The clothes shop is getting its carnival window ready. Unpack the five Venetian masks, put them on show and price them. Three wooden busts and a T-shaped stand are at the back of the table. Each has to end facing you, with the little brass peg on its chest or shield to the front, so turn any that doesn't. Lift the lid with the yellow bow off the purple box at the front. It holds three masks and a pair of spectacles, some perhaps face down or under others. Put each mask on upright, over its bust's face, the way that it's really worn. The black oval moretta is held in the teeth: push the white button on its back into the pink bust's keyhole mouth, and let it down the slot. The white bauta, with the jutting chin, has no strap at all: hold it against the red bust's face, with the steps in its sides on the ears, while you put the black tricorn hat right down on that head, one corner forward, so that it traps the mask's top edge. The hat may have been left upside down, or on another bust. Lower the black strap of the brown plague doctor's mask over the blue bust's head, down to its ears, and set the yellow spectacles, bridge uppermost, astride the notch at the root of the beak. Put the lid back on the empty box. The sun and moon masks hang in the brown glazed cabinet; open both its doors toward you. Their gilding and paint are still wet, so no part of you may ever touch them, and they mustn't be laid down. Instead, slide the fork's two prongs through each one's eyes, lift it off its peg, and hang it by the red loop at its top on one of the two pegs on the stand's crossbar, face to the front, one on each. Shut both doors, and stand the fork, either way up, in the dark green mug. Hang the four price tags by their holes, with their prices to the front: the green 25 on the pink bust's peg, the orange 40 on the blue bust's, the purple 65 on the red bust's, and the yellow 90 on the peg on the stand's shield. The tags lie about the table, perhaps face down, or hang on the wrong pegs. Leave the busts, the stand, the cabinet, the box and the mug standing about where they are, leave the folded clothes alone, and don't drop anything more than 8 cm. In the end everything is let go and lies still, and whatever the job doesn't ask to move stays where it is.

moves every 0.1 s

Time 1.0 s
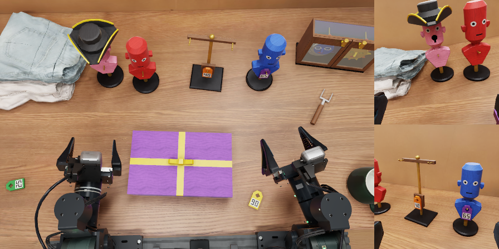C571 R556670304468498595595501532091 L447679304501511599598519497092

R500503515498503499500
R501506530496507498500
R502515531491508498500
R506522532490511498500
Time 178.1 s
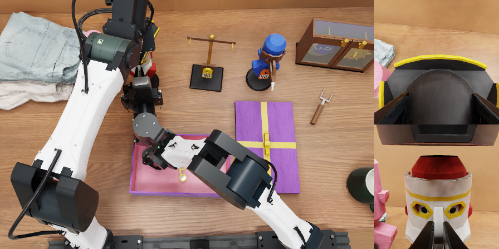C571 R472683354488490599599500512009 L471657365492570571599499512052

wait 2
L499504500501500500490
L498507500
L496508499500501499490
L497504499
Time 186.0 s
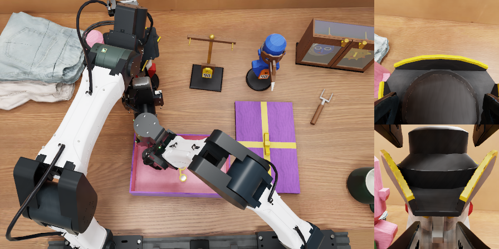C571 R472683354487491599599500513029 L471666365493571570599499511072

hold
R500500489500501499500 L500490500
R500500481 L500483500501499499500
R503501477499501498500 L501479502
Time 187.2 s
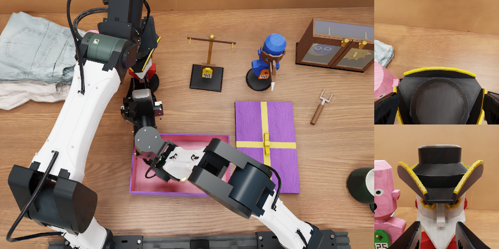C571 R472680345487488599599502513029 L471656365494570571599498511072

R505518486497501497500 L501505501
R505518488497501497500 L501505501
R505516491497501497500 L501505501
R505513493498501497500 L501505501
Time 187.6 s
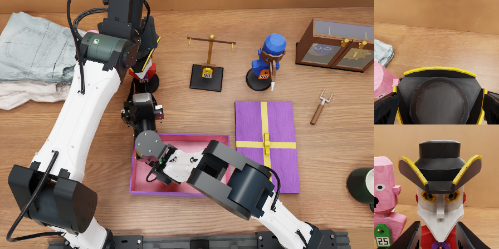C571 R473682344488489599599502513029 L471656365494570571599497511072

R504513494498500498500 L500504501
R504513494498500497500 L500503501
R504513494498500497500
R502510495
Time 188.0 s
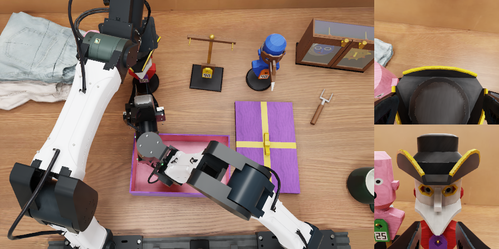C571 R473684343487490599599500513029 L471657365494571571599498512072

R501506496
R501504498
R501503499
R500502500
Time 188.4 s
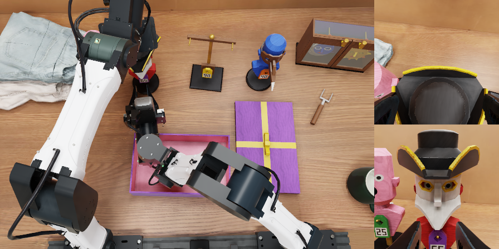C571 R474684342487491599599500513029 L471657365494571571599498512072

hold
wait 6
R500504494496496498540 L493497487501500501500
R501508488493492497540 L485494474502501502500
R501505486493490497523 L482493468502501502500
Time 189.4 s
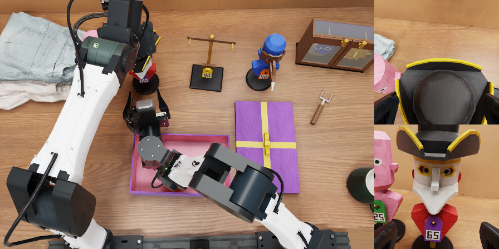C571 R475688340486496599599495514068 L470659363493571570599498512072

R500498484493488500505 L478489463505500502500
R500498483492487499500 L478491461506500502500
R501500480491487498500 L475500457503500502500
R499498485493490500500 L482501469
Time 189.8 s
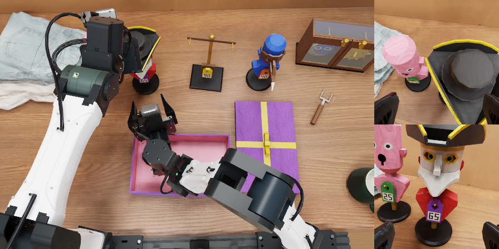C571 R477689334475507597596491525073 L461656351491568573599499514072

R500499485493489500500 L482504470502501502500
R502502483492489498500 L482509467502501502500
R504503480490488496500 L477512459502500502500
R501499486493491499500 L485505471
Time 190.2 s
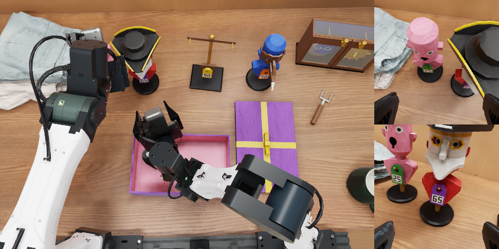C571 R479691329468517593593488534073 L454657341488566574599499516072

R503499483492489499500 L486506472
R507505478489486495500 L485511471501501501500
R509508473486484494500 L480515463501500501500
R507504473486483495500 L479513461503501501500
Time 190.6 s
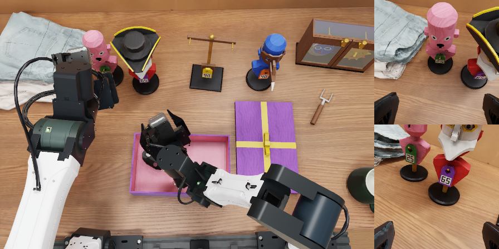C571 R482693321458531585587485548073 L448660332487565575598499519072

R503503480489487498500 L485510469503502501500
R502504482490488498500 L487513470502502502500
R504507482489489497500 L486517468501502502500
R507508481489488496500 L482520462501502502500
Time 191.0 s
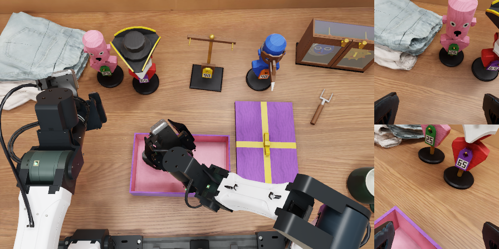C571 R484694314450543575579486560073 L441662322484562577598499521072

R505503487492491499500 L488514472501503502500
R505504487492491498500 L490517473501504502500
R507508484490490495500 L488523470500504502500
R509509482489489494500 L485527464501503502500
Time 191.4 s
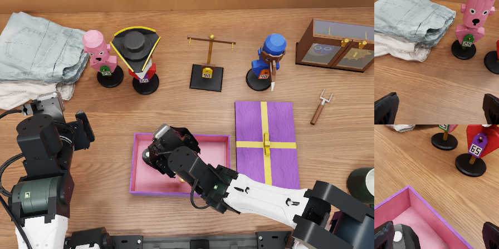C571 R486696309446552566573489568073 L433665312482560578597499523072

R506504487492491497500 L493520474501504501500
R506505484491490496500 L495523476500505501500
R509509479489487494500 L493528474500505501500
R508507481490488495500 L494530476499505501500
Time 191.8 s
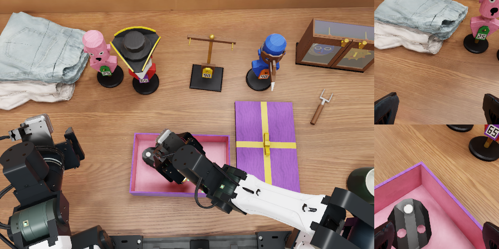C571 R488698304444562555565492575073 L427670303479557579596499526072

R508505478489486495500 L503521486499507501500
R510509474487485493500 L509512496500508501500
R506505481490488496500 L508513498498506500500
R498503487493489498500 L506513497498504500500
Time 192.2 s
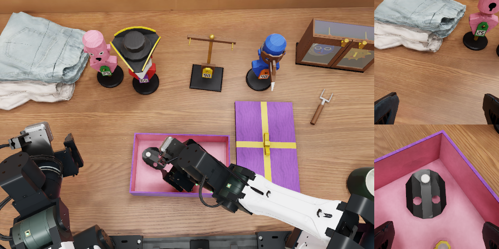C571 R492701297444572541555496583073 L428670302481556581597500523072

R495506490493490498500 L505512497499503500500
R491508496495493499500 L504512497499503499500
R488507502496495500500 L503509498
R487506506498497501500 L502504499
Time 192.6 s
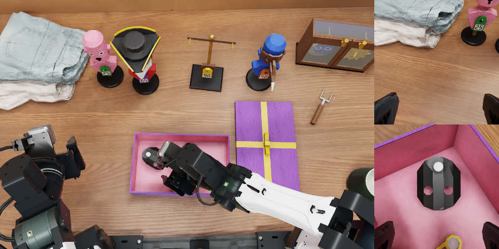C571 R491706294444575533550499587073 L428673301483557581598499520072

R486501508499498502500 L502501500
R486500508
R487501508
R487501507
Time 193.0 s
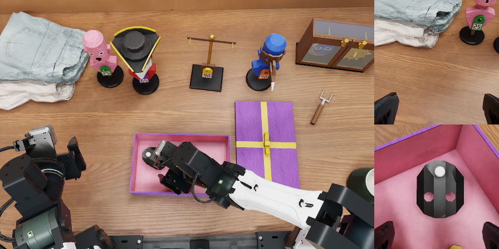C571 R489707295443575533550499587073 L429673301484557581598499520072

R488501507
R490499506
R491497506
R492496505
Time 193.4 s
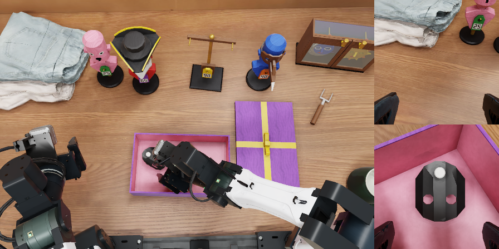C571 R488708296443576533550499587073 L429673301484557581598499520072

R492496506
R493496506
R493496506
R494497503
R497498502
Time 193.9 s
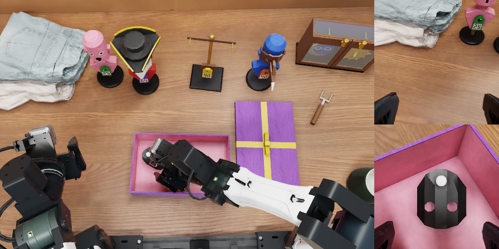C571 R486708296442575532549500587073 L429673301484557581598499520072

hold
hold
hold
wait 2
R497505502
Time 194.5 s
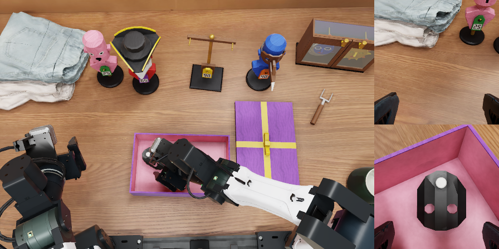C571 R486707297442575532549501587073 L429673301484557581598499520072

R494509504
R492512506
R491512506
R492510506
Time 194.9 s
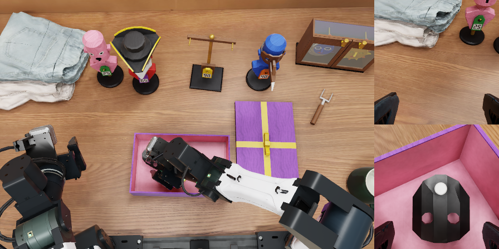C571 R483711299442575532549501587073 L429673301484557581598499520072

R493508505
R494507504499500499500
R496504503
R497504503
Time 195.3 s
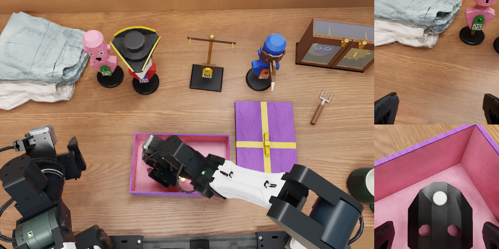C571 R481713300442575532549501587073 L429673301484557581598499520072

R498506502
R497508502
R496506502
R497503502
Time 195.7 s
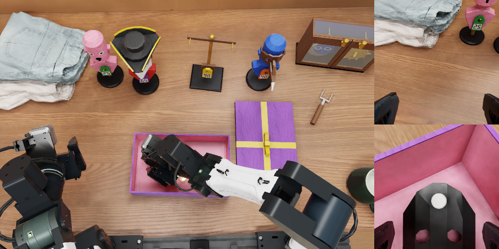C571 R480716301443576531549501587073 L429673301484557581598499520072

R498501501
hold
hold
R500500500500500501460
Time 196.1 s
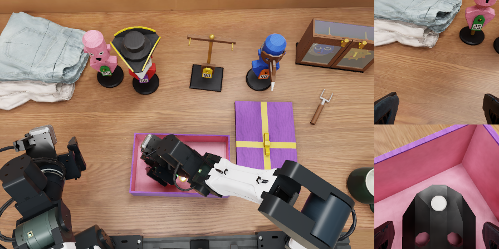C571 R479716301442575531549501587063 L429673301484557581598499520072

R500500500500500500460
R501501500500500500460
R501501499500500500460
R501501499500500500460
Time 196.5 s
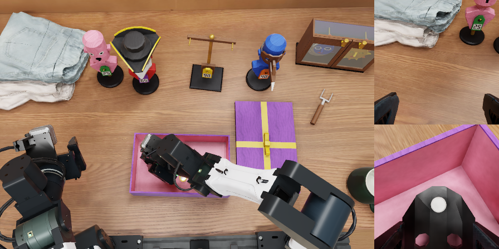C571 R479715301442575531549501587054 L429673301484557581598499520072

hold
R501502499
R501502499
R502502499
R502502499
R502502499
R502502499
R502502499
R502502499
R502502499
R502502499
R502502499
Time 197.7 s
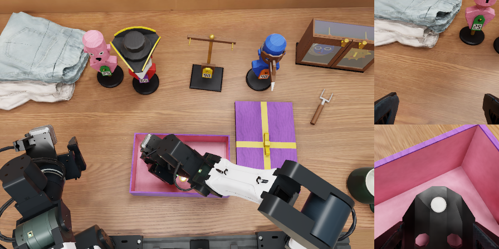C571 R479715301442575532549501587054 L429673301484557581598499520072

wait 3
R500491500
R499482500
R499468501
R495454503502500502490
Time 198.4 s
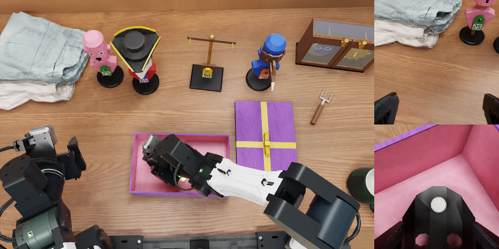C571 R482715299446579529549502587054 L429673301484557581598499520072

R490441506504500505490 L508498500502504504500
R486431509506500508490 L517497501505508507500
R489434509503501508490 L526495501508512510500
R493441509500502508490 L530495501509514512500
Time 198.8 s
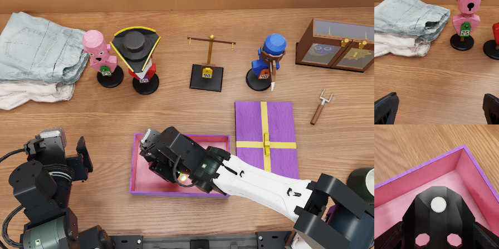C571 R482702300446579529549502587054 L435671301489549587599504510072

R499452511494505510490 L530495500509514514500
R502458512489508512490 L529495500509513514500
R505462512485510514490 L527494500509513515500
R504461511483511515490 L526495500510512515500
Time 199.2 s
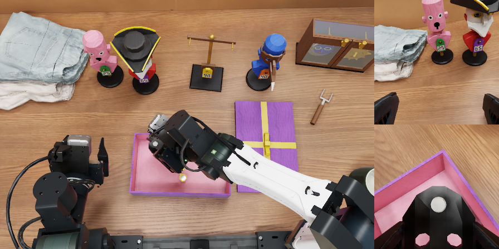C571 R487696304444579524556516581054 L447669302500536593598517493072

R505458510482511516490 L526495500510512516500
R505455509482511517490 L527495499510512516500
R505454509481511517490 L526495500510511516500
R505454508481511517490 L525495500510511517500
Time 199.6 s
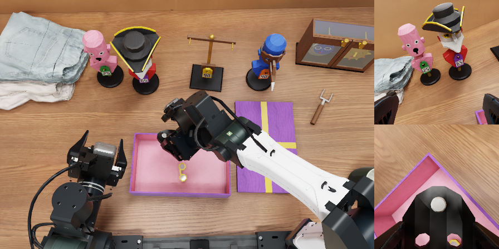C571 R492691307439578516564535569054 L457666302511525596594530481072

R505454508482511517490 L525496500510511517500
R506455507482511517490 L526496500511512517500
R507454508482510517490 L527496500511512518500
R508454508481510516490 L528497500511513518500
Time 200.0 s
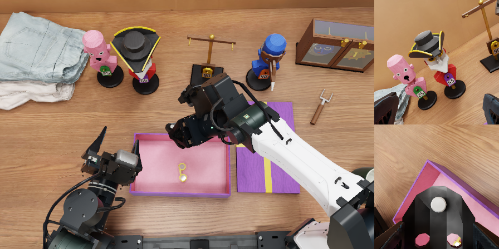C571 R498684310432573508567558547054 L468662302525511596584547473072

R508454508482510516490 L530498501510513519500
R507455508482510516490 L532501501509514519500
R508457507482510516490 L534502501509515520500
R508458507481510515490 L534502500510515520500
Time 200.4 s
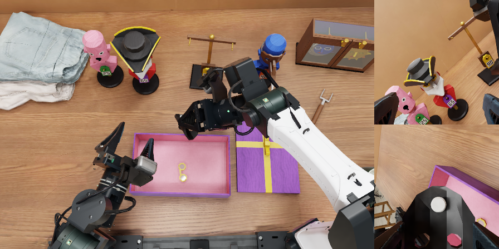C571 R503676313424565503564573524054 L477659303537502593572563470072

R509459507481510515490 L537502499510517520500
R509460508481510515490 L539502498510518520500
R510462508480510514490 L539502497511518519474
R510464508480510514490 L540501496511519519474
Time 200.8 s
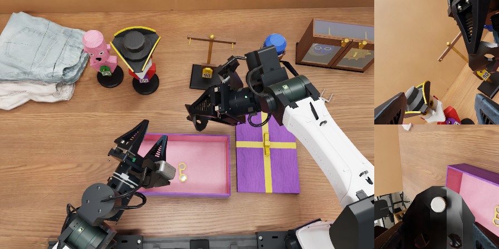C571 R509668316417556502556583500054 L488657303550498586556577469053

R510465509480510514490 L537501500509517516488
R509467508481509513490 L534500504508514513500
R505471506486506511490 L527496503506511509500
R502475504490504509490 L521492504505508506500
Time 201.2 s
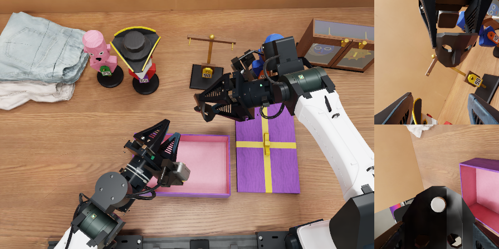C571 R513663319412548501547586479054 L496661305559502581542584467047

R500478502493502507490 L518485506505505502500
R500480502494502506490 L516483507504504500500
R500481502496501505490 L514486506503504500500
R500482502496501504490 L512486506503503500500
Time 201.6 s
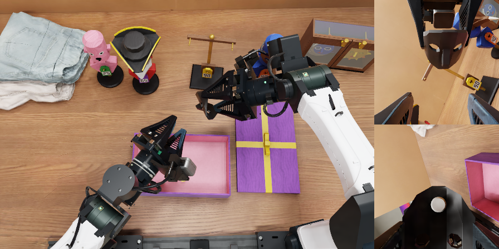C571 R514661319411545501543586472054 L499662308560504580540585466047

R500482503497501504490 L512484506504503499500
R500483503498501504490 L512483506504503499500
R500483503497501504490 L512486506503503500500
R499484502498501504490 L511486504503503500500
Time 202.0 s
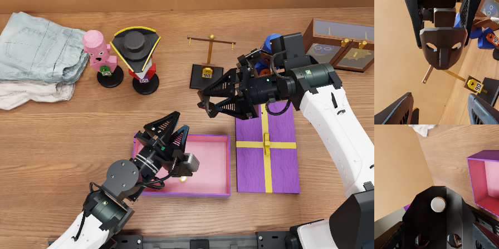C571 R515660320410544500541585468054 L501662310560503580539586467047

R498485502499500503490 L509485502503503499500
R497486502 L508485500503503499500
R497486502 L508485500503503499500
R498487501 L508485500503503499500
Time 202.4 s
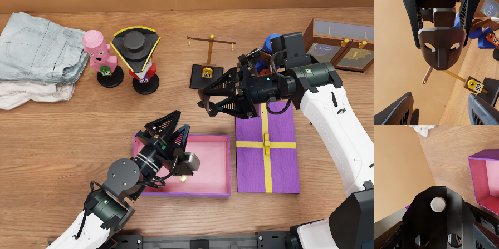C571 R515660320410543500541585467054 L501661310561503580539586467047

R498486501 L507485500503503499500
R498489501 L506489500503502499500
R499493500 L504495499
R499498500 L502499499
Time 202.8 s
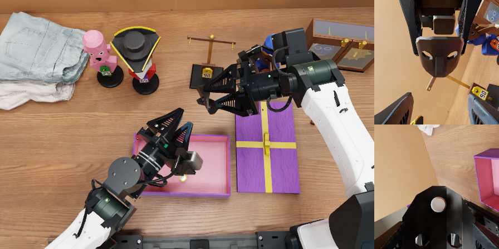C571 R514657320409541500539586468054 L503658310562501578540586468047

L501499500
hold
hold
hold
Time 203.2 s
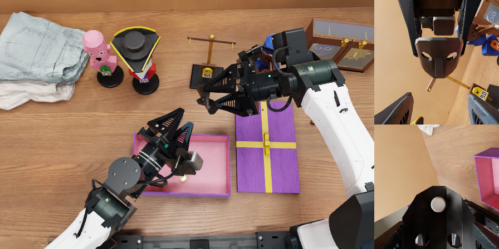C571 R514656320409541500539586468054 L503658310562500578539586468047

hold
L503499504
L506499509
L509500512
L509501512
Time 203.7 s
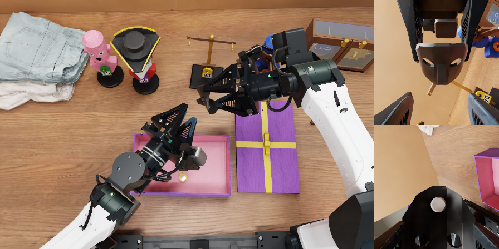C571 R514657320409541500539586468054 L505657313562500578540586469047

L509501511499499499500
L507501509
L505501508
L502502506
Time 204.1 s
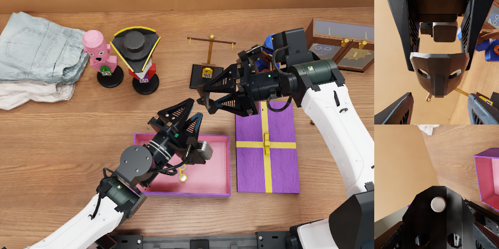C571 R514657320409541500539586468054 L508658316563499578540586468047

L502501506
L502501507
L503501508
L502501507500498499500
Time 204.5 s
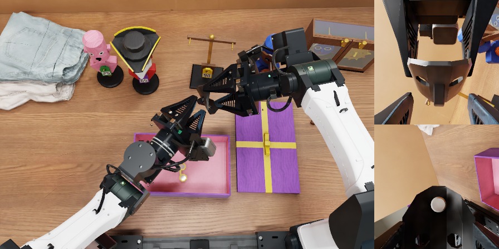C571 R514657320409541500539586468054 L510657317563499577540586469047

L500501505
L498502503
L498502503
L498501502
L498501502
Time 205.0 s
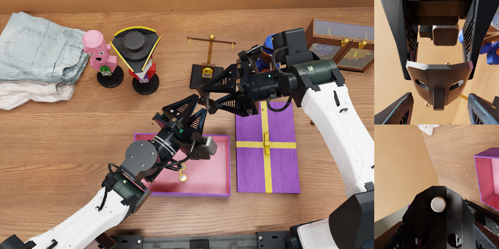C571 R514657320409541500539586468054 L511657318563498577540586469047

L497501502
L498501502
L498501501
hold
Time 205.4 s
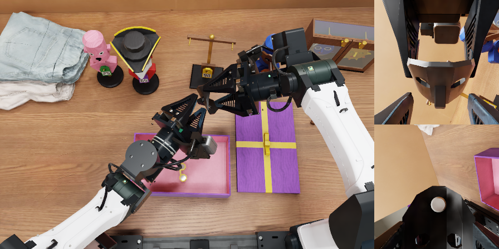C571 R514657320409541500539586468054 L510657318562499578540586470047

L499501501499500500460
L500501500499500500460
L500501500499500500478
L500501500499500500493
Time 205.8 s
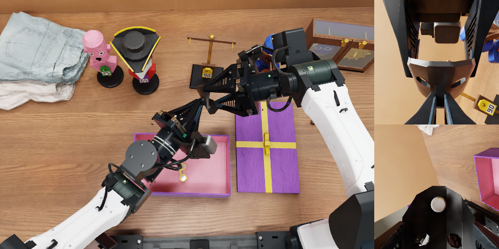C571 R514657320409541500539586468054 L510657318562499579541586470008

L500500500500500500493
L500500500500500499493
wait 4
R500499500501500500516
R500499499501500500516
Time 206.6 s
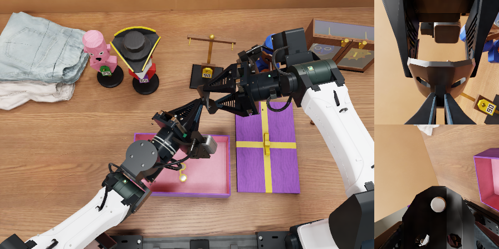C571 R514657320409542500539586468061 L510657318562498579541586469008

R500499499500500500514
hold
L500502500
hold
R508496500
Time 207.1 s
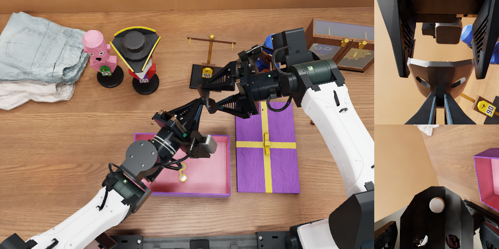C571 R514657320409542500539586467068 L510657318562498579542585469008

R514493500
R516492501
R510495502504499502500
R508498501503498502500
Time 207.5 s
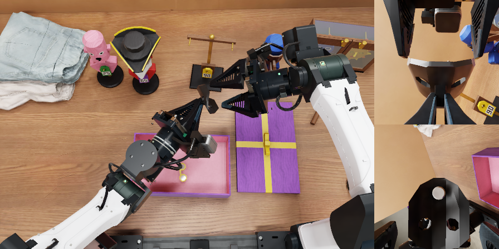C571 R518654320409542501539586467068 L510657318562498579542585469008

R508498500
R509497501
R508497502
R508497501
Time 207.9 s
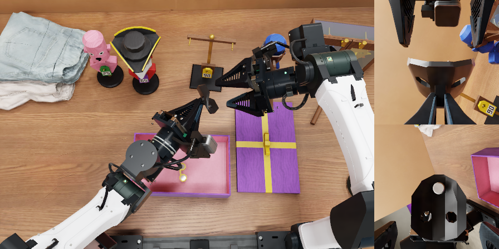C571 R521653320409542501539586468068 L510657318562498579542586469008

R508498501
R506499501
R503500502
hold
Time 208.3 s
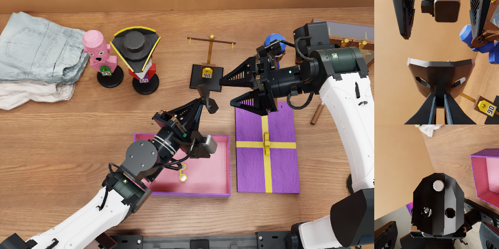C571 R523652320409542501540587469068 L510657318562498579541586469008

hold
hold
hold
hold
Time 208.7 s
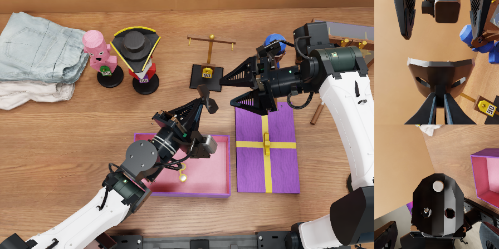C571 R523652320409542501539587469068 L510657318562498579541586469008

hold
hold
hold
hold
